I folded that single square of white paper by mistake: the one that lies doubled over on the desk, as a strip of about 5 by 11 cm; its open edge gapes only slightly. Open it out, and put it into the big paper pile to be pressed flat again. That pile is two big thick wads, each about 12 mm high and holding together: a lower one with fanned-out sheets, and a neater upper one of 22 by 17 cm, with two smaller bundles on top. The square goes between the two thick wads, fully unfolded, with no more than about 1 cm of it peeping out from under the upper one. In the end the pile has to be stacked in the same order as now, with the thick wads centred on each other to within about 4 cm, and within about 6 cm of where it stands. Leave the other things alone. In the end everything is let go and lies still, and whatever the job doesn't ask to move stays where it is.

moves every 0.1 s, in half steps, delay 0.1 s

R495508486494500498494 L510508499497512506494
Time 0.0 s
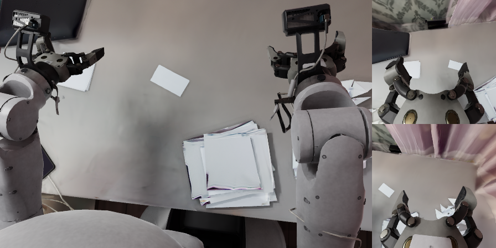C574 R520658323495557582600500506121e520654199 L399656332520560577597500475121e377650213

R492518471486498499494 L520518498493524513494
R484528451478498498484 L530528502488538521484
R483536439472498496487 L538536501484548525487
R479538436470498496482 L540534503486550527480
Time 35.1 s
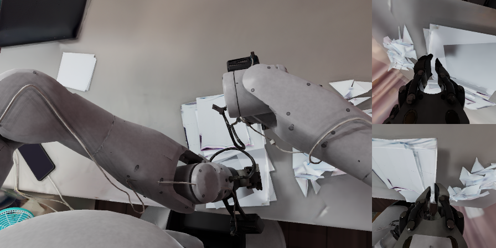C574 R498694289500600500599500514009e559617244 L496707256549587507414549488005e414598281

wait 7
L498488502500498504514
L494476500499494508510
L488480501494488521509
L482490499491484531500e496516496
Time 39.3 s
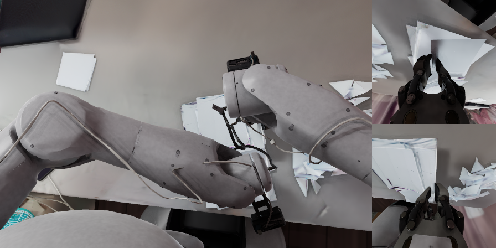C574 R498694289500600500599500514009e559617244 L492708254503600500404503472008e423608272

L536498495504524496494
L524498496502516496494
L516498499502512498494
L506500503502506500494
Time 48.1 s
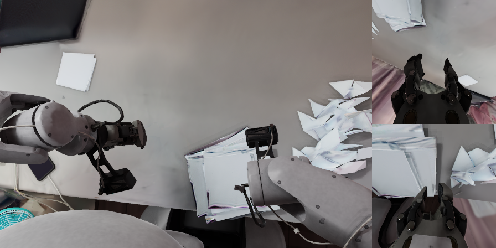C574 R506699254499600500599501514028e571617217 L426674278526596506406527478050e347566274

R506430594518500503511
R504438598518500503514
R503444588514502501509
R501460564510500501508
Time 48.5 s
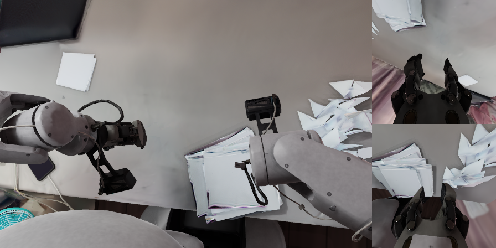C574 R507687271498599510599500514045e572614221 L426674278526596506406527478050e347566274

R500472546508500501505
R502486520
R501494508
hold
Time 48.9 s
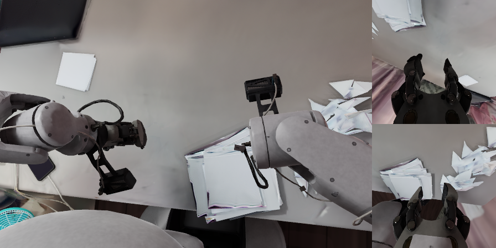C574 R507683277498599514599500514050e571614223 L426674278526596506406527478050e347566274

hold
hold
hold
hold
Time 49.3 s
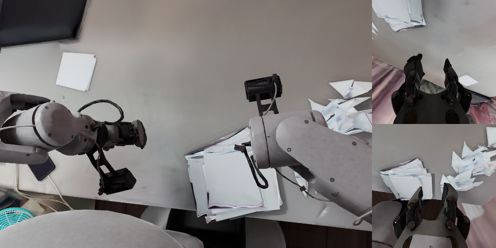C574 R507683277498599514599500514050e571614223 L426674278526596506406527478050e347566274

hold
hold
hold
hold
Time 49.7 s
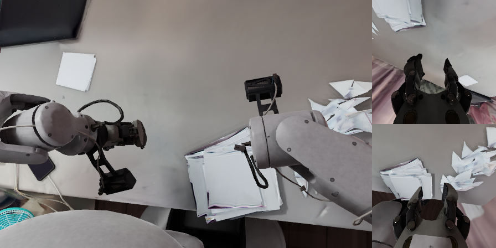C574 R507683277498599514599500514050e571614223 L426674278526596506406527478050e347566274

hold
hold
hold
hold
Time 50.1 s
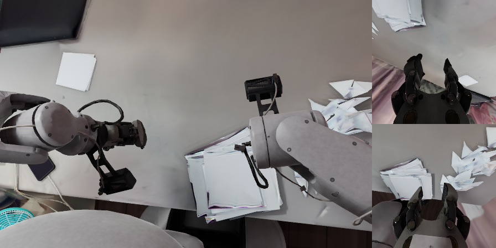C574 R507683277498599514599500514050e571614223 L426674278526596506406527478050e347566274

done
